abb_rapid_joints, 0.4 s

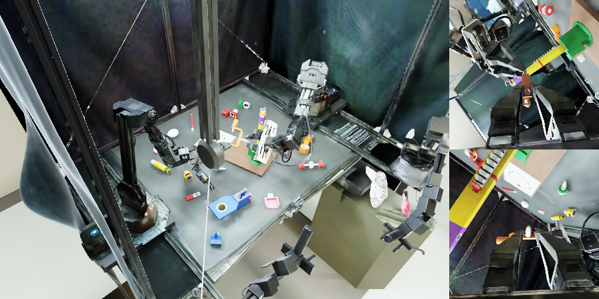R joints 27 41 -32 -52 104 -106, -69 22 181, 83 6 -55, -40 76 -52, 17. L joints 17 10 62 44 -80 115, -35 83 171, -45 -89 2, 52 -27 -81, 12. Camera -682 661 1017, 54 -46 -71, -66 -75 0
T_ROB_R: MoveAbsJ [27.2,41.0,-31.7,-51.8,103.7,-106.3], vmax, fine, tool0;
T_ROB_R: g_MoveTo 17.0;
T_ROB_L: MoveAbsJ [17.2,10.3,62.4,44.4,-79.5,114.7], vmax, fine, tool0;
T_ROB_L: g_MoveTo 12.4;

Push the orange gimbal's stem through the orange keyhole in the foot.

T_ROB_R: MoveAbsJ [29.7,42.7,-37.6,-52.2,108.1,-107.7], vmax, fine, tool0;
T_ROB_R: g_MoveTo 17.2;
T_ROB_L: MoveAbsJ [17.2,10.2,62.4,44.5,-79.6,114.7], vmax, fine, tool0;
T_ROB_L: g_MoveTo 0.0;
